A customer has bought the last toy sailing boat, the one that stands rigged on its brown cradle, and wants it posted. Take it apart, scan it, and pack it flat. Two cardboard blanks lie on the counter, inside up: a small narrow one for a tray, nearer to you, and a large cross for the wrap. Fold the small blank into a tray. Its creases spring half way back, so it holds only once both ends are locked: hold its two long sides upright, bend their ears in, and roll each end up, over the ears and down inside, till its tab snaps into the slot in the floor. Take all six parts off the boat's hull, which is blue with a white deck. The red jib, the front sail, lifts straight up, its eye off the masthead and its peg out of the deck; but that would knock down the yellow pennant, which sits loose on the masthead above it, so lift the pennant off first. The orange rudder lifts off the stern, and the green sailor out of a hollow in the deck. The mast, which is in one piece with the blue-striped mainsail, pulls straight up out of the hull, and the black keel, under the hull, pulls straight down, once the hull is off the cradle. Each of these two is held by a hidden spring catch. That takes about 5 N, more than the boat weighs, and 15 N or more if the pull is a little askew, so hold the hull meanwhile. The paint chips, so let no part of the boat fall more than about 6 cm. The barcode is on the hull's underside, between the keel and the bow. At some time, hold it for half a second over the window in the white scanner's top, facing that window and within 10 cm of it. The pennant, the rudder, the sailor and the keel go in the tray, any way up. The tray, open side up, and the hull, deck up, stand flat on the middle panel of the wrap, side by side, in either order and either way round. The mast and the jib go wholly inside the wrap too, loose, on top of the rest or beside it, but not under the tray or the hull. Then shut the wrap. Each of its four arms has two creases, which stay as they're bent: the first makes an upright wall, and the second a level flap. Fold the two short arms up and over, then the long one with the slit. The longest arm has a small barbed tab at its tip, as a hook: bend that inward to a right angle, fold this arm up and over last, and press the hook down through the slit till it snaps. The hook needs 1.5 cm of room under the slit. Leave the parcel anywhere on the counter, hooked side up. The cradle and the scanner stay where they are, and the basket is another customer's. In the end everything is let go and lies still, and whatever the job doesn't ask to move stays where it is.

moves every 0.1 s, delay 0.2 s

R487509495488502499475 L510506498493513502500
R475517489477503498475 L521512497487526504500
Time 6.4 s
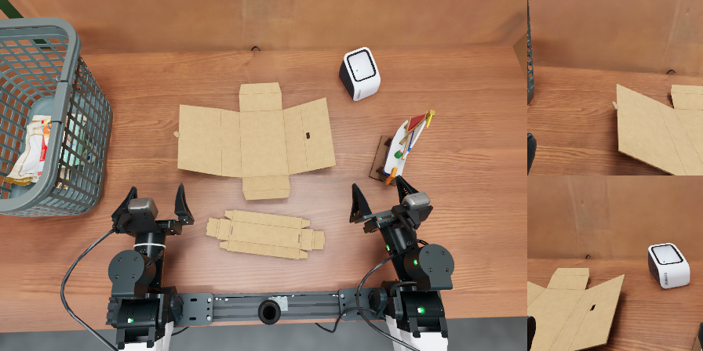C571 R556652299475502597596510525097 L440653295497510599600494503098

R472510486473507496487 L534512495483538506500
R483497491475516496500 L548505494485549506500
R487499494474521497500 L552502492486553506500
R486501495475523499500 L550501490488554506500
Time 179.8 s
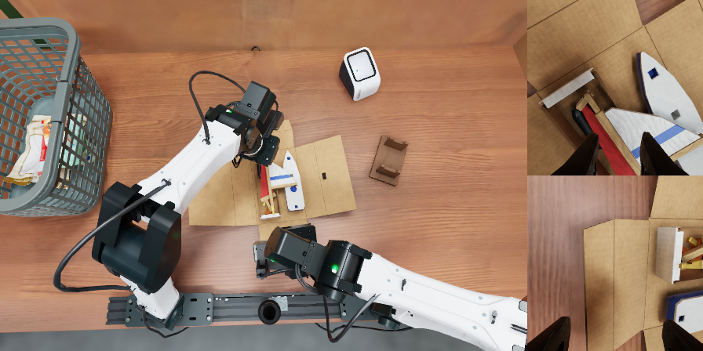C571 R512681269478592531489466593054 L499677325533593515586477454025

L509479541517548477500
L509477540517547477500
L509480535517541478500
L509483531517535479500
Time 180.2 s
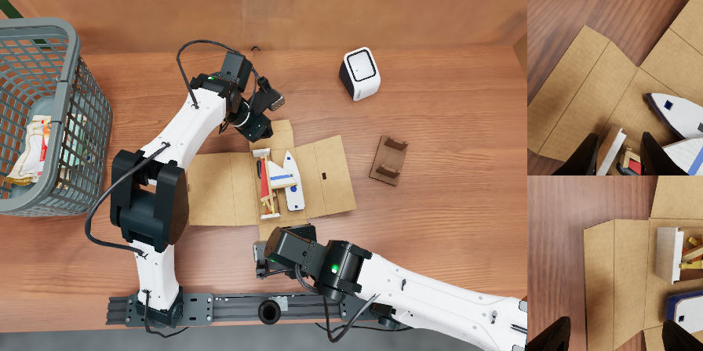C571 R512681269478592531489466593054 L499676340552585505554471421025

L508494522515528481500
L507504519513523483500
L504513510509516487500
L503517506506510490500
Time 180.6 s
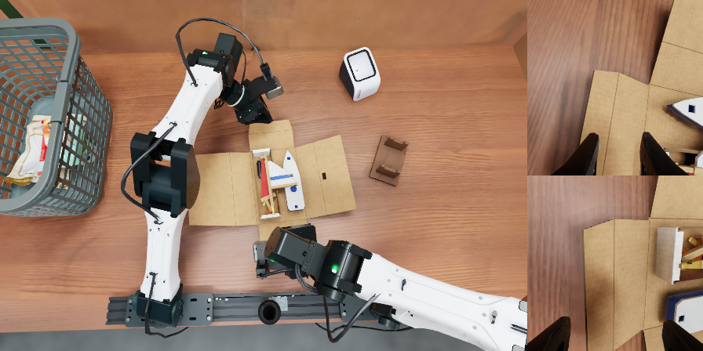C571 R512681269478592531489466593054 L501677350564577495523475406025

L502507504505506492500
L501499500502503493500
L500496499500502493500
L500495499500502494500
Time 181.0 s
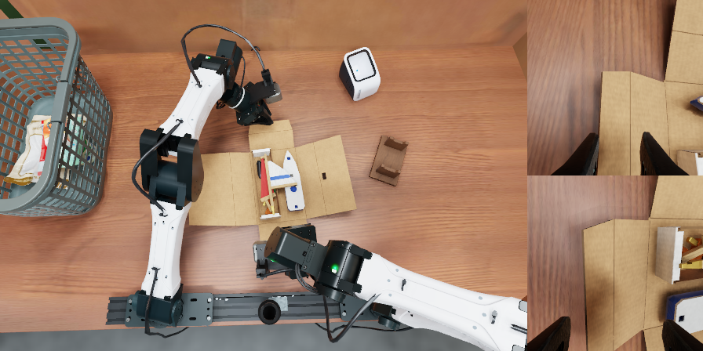C571 R512681269478592531489466593054 L502683352567574493513480403025

L500493500500501494500
L500493500500501494500
L499494500500501495500
L500496500500501496500
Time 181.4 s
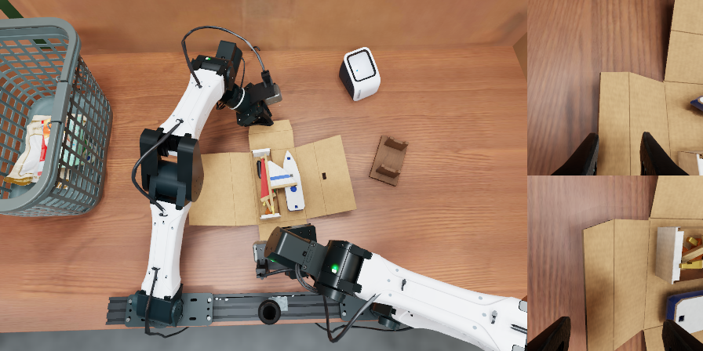C571 R512681269478592531489466593054 L502684352567574493512480403025

L500498500
hold
hold
hold
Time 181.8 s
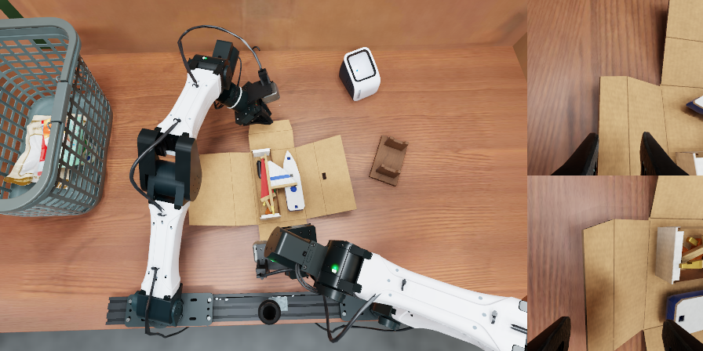C571 R512681269478592531490466593054 L502682352571570492510479403025

hold
R500507500 L500508500500500501530
R499514500 L500514500500500501530
R501519499 L499521499500500501514
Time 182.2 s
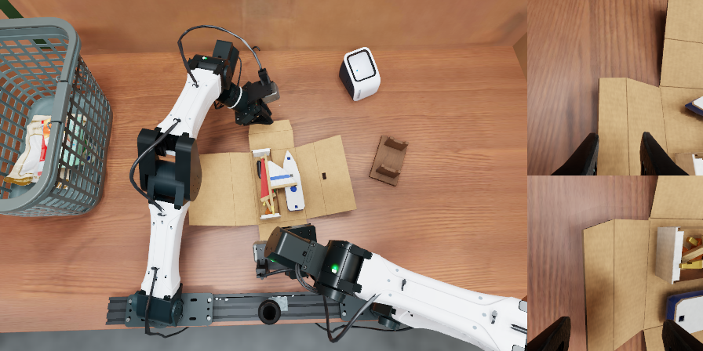C571 R512681269478592531490466593054 L502682352571570492509479403032

R502520499 L499525498
R501520499 L499526497
R500520499 L499525498
R501513498 L499518498
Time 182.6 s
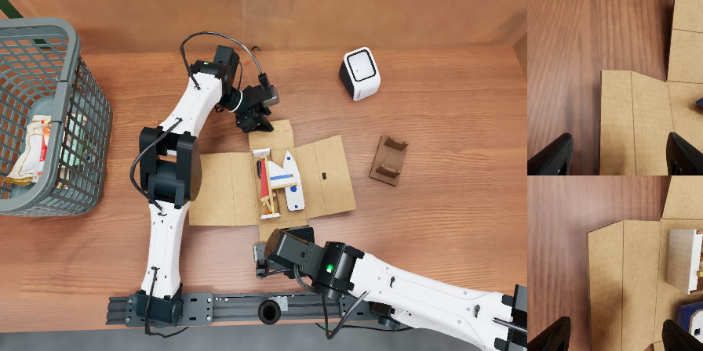C571 R512687269478592531490466593054 L502687352571570492509480403054

R501506498 L499511499
R499500503 L500506495
R498499508 L500504491
R497499512 L501501486
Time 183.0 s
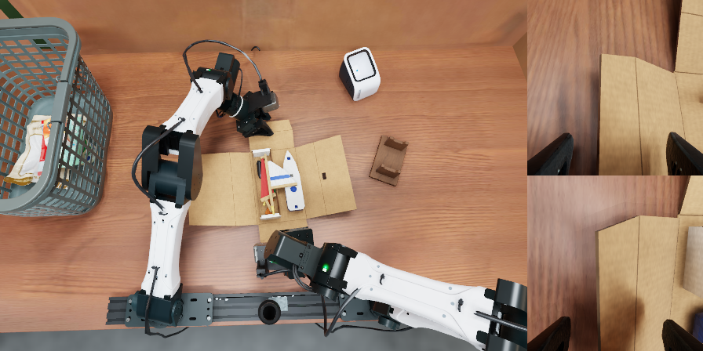C571 R512691269479593531490466594054 L502692351571570492509479403054

R496498514 L502490487
R494492513 L501483488
R492485513501497501500 L500478490502499502500
R489479513502497502500 L502473493503499502500
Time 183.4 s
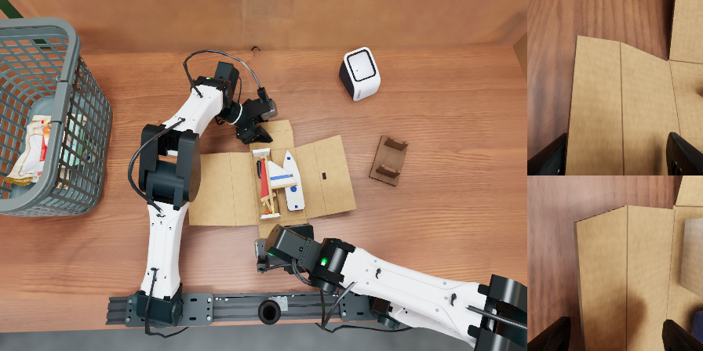C571 R513693271480593531491467594054 L502695348572569491509477403054

R490477513501497502500 L503469494504499502500
R490477516502497502500 L504465492503499502500
R490477518503498503500 L505464490503499501500
R490477520504498503500 L506465488502500501500
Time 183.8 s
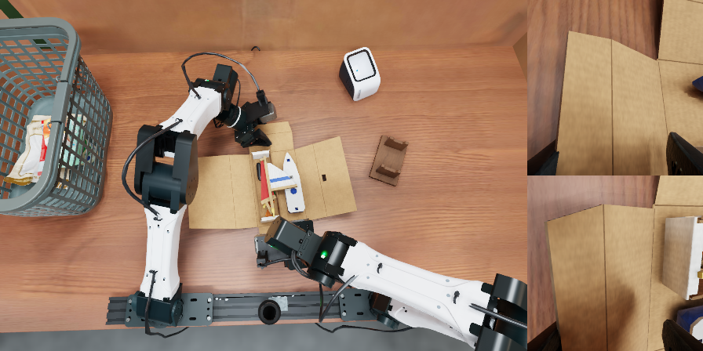C571 R513691273481594529490469594054 L501694345572569489509475404054

R491478520504498502500 L506466487
R491480521505498502500 L507468485499500501500
R491482521505498501500 L507469483498500500500
R492484522505498501500 L508469482497500500500
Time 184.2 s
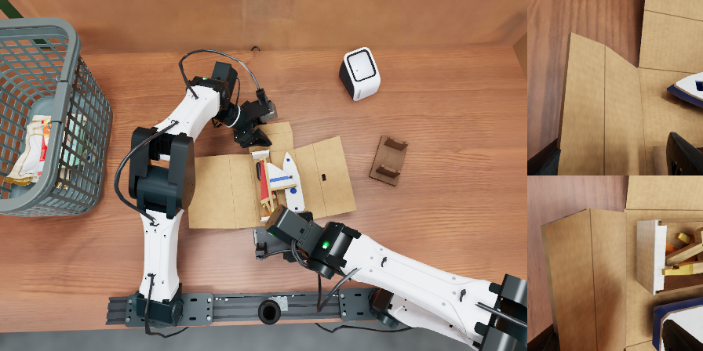C571 R512687277480593530491468594054 L501689342571569489510475404054

R492484523505498501500 L508470481496500499500
R493487523506498501500 L509470481494500499500
R492490523507498502500 L509471481492500498500
R492493523508498502500 L509471482493500497500
